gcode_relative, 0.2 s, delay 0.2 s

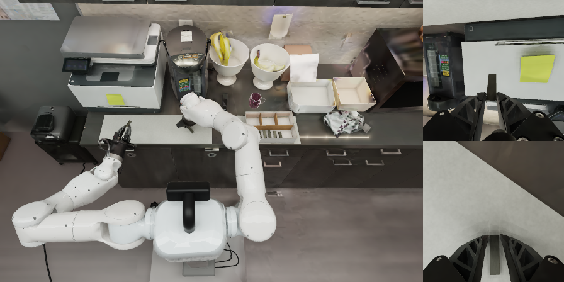R 564 40 16, 21 15 -97, 57 -82 0, 13. L 480 322 146, 98 -19 -3, 19 98 1, 13. Camera -158 -44 1167, 48 -3 -88, -3 -100 2

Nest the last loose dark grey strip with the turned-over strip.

T1 G91 G1 X-0.8 Y-2.6 Z9.0 A-0.1 B0.0 C0.0 S7.8
T2 G91 G1 X-0.1 Y-10.9 Z0.0 A0.1 B0.0 C0.1 S7.7
